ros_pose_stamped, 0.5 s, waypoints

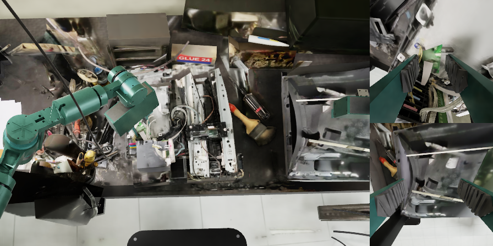R 441 -453 257, 26 1 -97, -5 -100 -3, 80. L 476 139 98, -11 -10 -99, 65 -76 0, 40. Camera 33 14 1331, 34 -1 -94, -3 -100 0
right_pose: {position: {x: 0.4412, y: -0.4527, z: 0.2573}, orientation: {x: -0.991, y: 0.029, z: -0.130, w: 0.010}}
right_gripper: {position: 0.0800}
left_pose: {position: {x: 0.4758, y: 0.1385, z: 0.0978}, orientation: {x: 0.935, y: 0.346, z: -0.069, w: 0.026}}
left_gripper: {position: 0.0400}

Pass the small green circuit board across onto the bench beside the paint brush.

right_pose: {position: {x: 0.4400, y: -0.4505, z: 0.2561}, orientation: {x: -0.991, y: 0.029, z: -0.130, w: 0.010}}
left_pose: {position: {x: 0.4753, y: 0.1415, z: 0.0947}, orientation: {x: 0.935, y: 0.346, z: -0.066, w: 0.025}}
left_gripper: {position: 0.0397}
